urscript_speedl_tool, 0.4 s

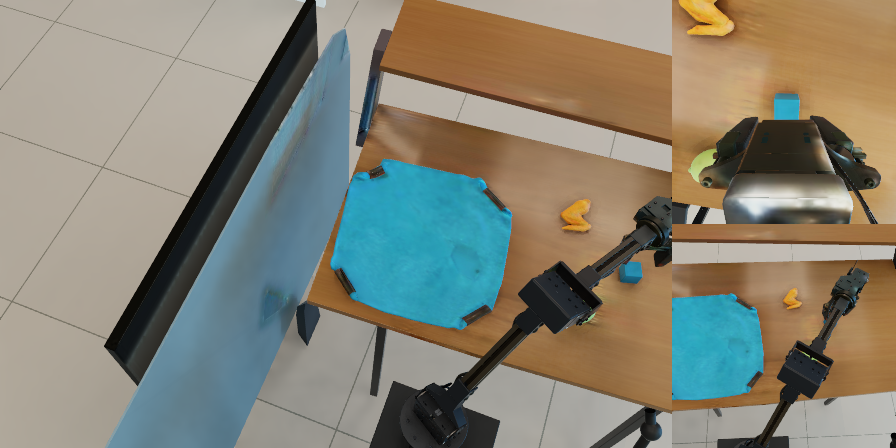R 494 1029 533, -1 100 0, 100 1 -9, 47. Camera 1107, -1 87 50, 100 1 0

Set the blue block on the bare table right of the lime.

speedl(in_tool([0.001, 0.002, 0.001, 0.03, -0.02, 0.00]), a=5)
rq_move(0)
